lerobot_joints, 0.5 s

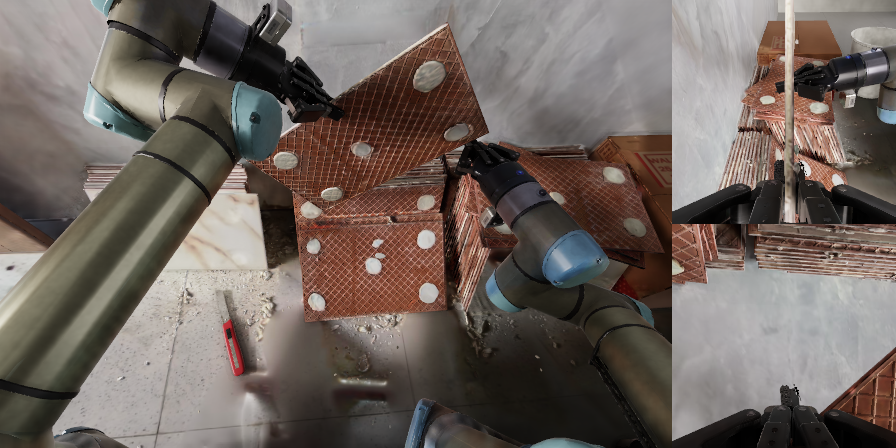R joints 63 -96 133 -206 -55 -6, 578 -283 419, 97 15 -16, -15 99 1, 0. L joints 65 -82 78 -119 -134 -129, 556 -9 515, 4 -80 -60, -100 -4 -2, 9. Camera 126 26 858, 52 -6 -85, -6 -100 3
{"right_j1.pos": 62.8, "right_j2.pos": -95.8, "right_j3.pos": 133.2, "right_j4.pos": -206.3, "right_j5.pos": -55.0, "right_j6.pos": -5.7, "right_grip.pos": 0, "left_j1.pos": 65.0, "left_j2.pos": -81.9, "left_j3.pos": 78.4, "left_j4.pos": -119.3, "left_j5.pos": -134.4, "left_j6.pos": -129.3, "left_grip.pos": 10}

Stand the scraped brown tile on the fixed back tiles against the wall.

{"right_j1.pos": 61.6, "right_j2.pos": -97.4, "right_j3.pos": 130.0, "right_j4.pos": -202.8, "right_j5.pos": -53.1, "right_j6.pos": -5.5, "right_grip.pos": 0, "left_j1.pos": 66.2, "left_j2.pos": -81.8, "left_j3.pos": 81.6, "left_j4.pos": -127.3, "left_j5.pos": -138.5, "left_j6.pos": -132.5, "left_grip.pos": 0}
